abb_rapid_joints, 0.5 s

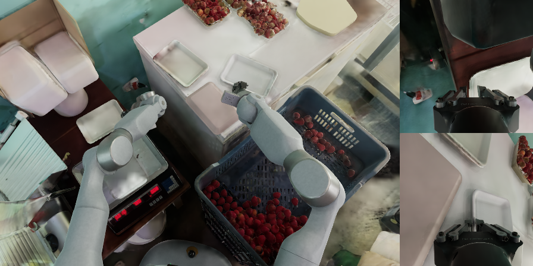R joints -150 -79 80 56 61 -19 -8, 804 -54 210, 69 23 -68, 72 -20 67, 8. L joints 171 77 -61 -29 1 -14 59, 655 425 18, 11 60 -79, -66 64 40, 22. Camera 156 -39 1283, 36 7 -93, 20 -98 0
T_ROB_R: MoveAbsJ [-150.2,-78.8,79.7,56.0,60.7,-19.2,-8.2], vmax, fine, tool0;
T_ROB_R: g_MoveTo 8.2;
T_ROB_L: MoveAbsJ [170.8,77.5,-61.1,-29.1,0.6,-14.4,59.2], vmax, fine, tool0;
T_ROB_L: g_MoveTo 22.1;

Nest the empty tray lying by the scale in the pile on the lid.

T_ROB_R: MoveAbsJ [-150.3,-78.8,80.2,55.7,60.2,-19.4,-8.5], vmax, fine, tool0;
T_ROB_R: g_MoveTo 15.8;
T_ROB_L: MoveAbsJ [171.2,77.8,-61.1,-28.3,0.6,-14.7,59.3], vmax, fine, tool0;
T_ROB_L: g_MoveTo 1.8;
